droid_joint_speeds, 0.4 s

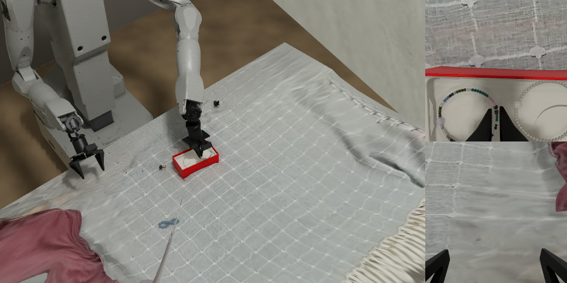R joints 5 -11 -1 104 0 -48 1, 596 -301 121, 77 -9 -63, 2 -99 17, 89. L joints 64 26 -92 -58 113 39 -35, 749 126 61, 32 -4 -95, -10 -100 0, 7. Torso joints -476. Base. Camera 1935 -731 1817, -52 41 -75, 62 79 0

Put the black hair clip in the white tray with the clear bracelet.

[0.00, 0.00, 0.00, 0.00, 0.00, 0.00, 0.00, 0.01, 0.00, 0.00, 0.00, 0.00, 0.00, -0.02, 0.00, 0.85, 0.000, 0.000, 0.000, 0.000]
